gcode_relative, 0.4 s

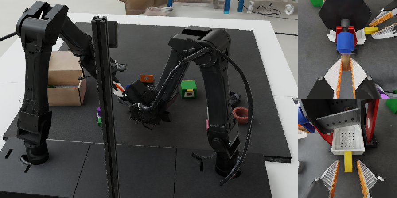R 251 -22 37, 74 15 -66, 0 -98 -22, 36. L 328 72 71, 2 -66 -75, -100 -1 -2, 15. Camera -727 -118 813, 81 7 -59, 8 -100 0

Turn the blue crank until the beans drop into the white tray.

T1 G91 G1 X-0.1 Y1.2 Z0.5 A0.1 B0.0 C0.2 S31.5
T2 G91 G1 X0.0 Y0.0 Z0.0 A0.0 B0.0 C0.0 S0.0
